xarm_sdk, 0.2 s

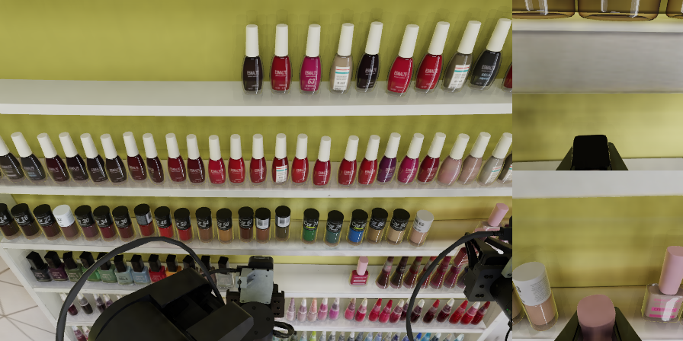R 426 -349 71, 99 3 -14, 3 -100 1, 17. L 475 -3 -74, 100 -2 -5, -2 -100 2, 16. Camera 66 -16 503, 77 3 -63, 2 -100 -1
right.set_servo_cartesian([425.8, -348.7, 70.6, 174.0, -82.1, 7.8])
right.set_gripper_position(145)
left.set_servo_cartesian([474.6, -3.0, -74.2, 159.8, -87.1, 19.0])
left.set_gripper_position(139)

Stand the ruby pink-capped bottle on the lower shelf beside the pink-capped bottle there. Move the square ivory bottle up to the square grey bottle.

right.set_servo_cartesian([418.3, -329.0, 42.6, 186.1, -79.5, -7.4])
right.set_gripper_position(89)
left.set_servo_cartesian([472.7, 19.5, -80.6, 195.6, -86.1, -18.6])
left.set_gripper_position(17)
